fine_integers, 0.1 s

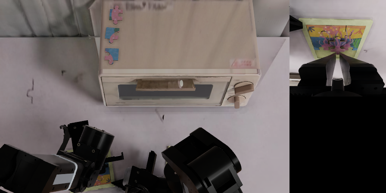R 271 61 12, 23 91 -34, -97 24 0, 0. L 330 131 20, 40 8 -91, -16 99 1, 7. Camera 7 3 1112, 41 -1 -91, -3 -100 0
27140,6064,1207,-12482,15921,8724,0,32969,13136,2024,-2165,27192,668,732

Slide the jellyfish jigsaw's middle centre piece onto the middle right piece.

27129,6069,1217,-12483,15922,8725,0,33328,12944,2313,-2170,27096,580,0
